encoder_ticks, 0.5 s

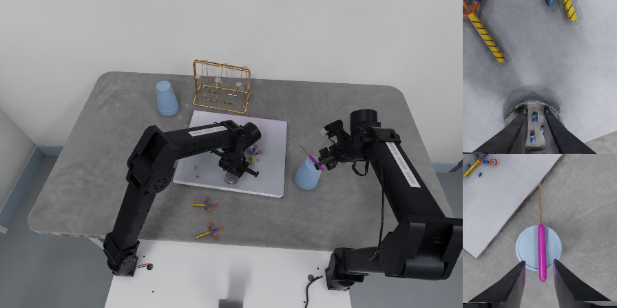R joints -2 76 63 -52 -15 -31, 311 -264 167, 39 26 -88, 54 -84 0, 23. L joints -44 123 95 -55 -3 -13, 317 6 34, 8 -4 -100, -51 -86 0, 12. Camera -166 2 853, 57 2 -82, 6 -100 2
2030,2914,2766,1461,1872,1699,23,1550,3451,3127,1420,2016,1897,12

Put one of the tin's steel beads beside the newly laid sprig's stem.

2030,2914,2766,1461,1872,1699,24,1553,3455,3183,1363,2014,1872,0
